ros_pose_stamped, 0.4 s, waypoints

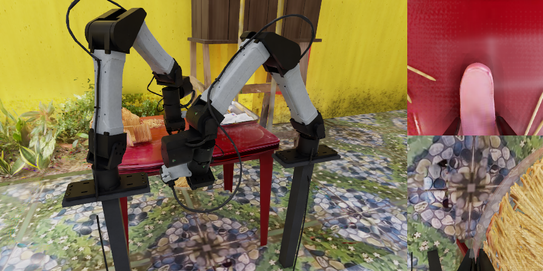R -8 79 -35, 37 5 -93, 93 6 37, 3. L 222 83 16, 4 -7 -100, -100 5 -4, 22. Camera -598 231 395, 88 -27 -40, -29 -96 0
right_pose: {position: {x: -0.0075, y: 0.0786, z: -0.0354}, orientation: {x: 0.671, y: 0.717, z: 0.146, w: 0.120}}
right_gripper: {position: 0.0034}
left_pose: {position: {x: 0.2221, y: 0.0834, z: 0.0161}, orientation: {x: 0.689, y: -0.724, z: 0.039, w: 0.009}}
left_gripper: {position: 0.0221}

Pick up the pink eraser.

right_pose: {position: {x: -0.0038, y: 0.0753, z: -0.0450}, orientation: {x: 0.666, y: 0.722, z: 0.136, w: 0.129}}
right_gripper: {position: 0.0000}
left_pose: {position: {x: 0.2216, y: 0.0817, z: 0.0140}, orientation: {x: 0.686, y: -0.726, z: 0.046, w: 0.021}}
left_gripper: {position: 0.0154}
